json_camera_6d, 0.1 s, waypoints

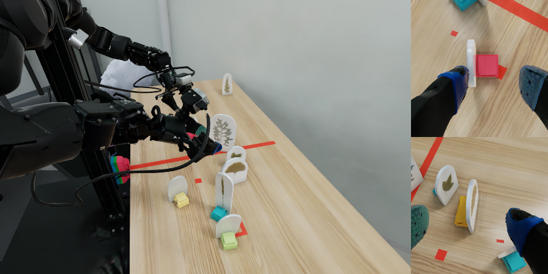R 15 6 535, 75 18 63, 48 52 -71, 61. L -73 -96 814, 46 89 9, -71 42 -57, 40. Camera 526, 0 -80 -59
{"right": {"position": [0.015, 0.006, 0.535], "rotation": [0.455, -0.837, -0.304, 0.477, 0.517, -0.710], "gripper": 0.061}, "left": {"position": [-0.073, -0.096, 0.814], "rotation": [0.539, -0.192, -0.820, -0.708, 0.423, -0.565], "gripper": 0.040}}

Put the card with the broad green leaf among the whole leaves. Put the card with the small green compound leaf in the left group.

{"right": {"position": [0.015, 0.006, 0.535], "rotation": [0.458, -0.835, -0.304, 0.478, 0.520, -0.708], "gripper": 0.061}, "left": {"position": [-0.071, -0.103, 0.817], "rotation": [0.532, -0.202, -0.822, -0.710, 0.422, -0.563], "gripper": 0.040}}
